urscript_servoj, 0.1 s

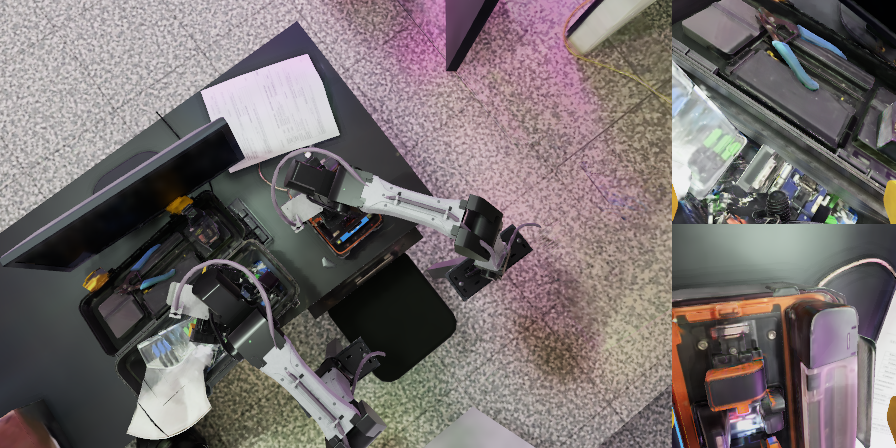R joints 35 112 98 -60 1 -57, 363 21 140, 25 16 -95, 97 1 26, 94. L joints 8 74 78 -60 -21 -27, 305 335 259, 47 43 -77, 67 -74 -1, 93. Camera 168 108 1429, 9 -7 -99, -59 -81 0
servoj([0.6067, 1.9472, 1.7185, -1.0423, 0.0153, -0.9890]) # right
rq_move(0) # right
servoj([0.1402, 1.2932, 1.3536, -1.0420, -0.3590, -0.4766]) # left
rq_move(2) # left

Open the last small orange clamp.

servoj([0.6015, 1.9518, 1.6887, -1.0110, 0.0070, -1.0008]) # right
rq_move(0) # left
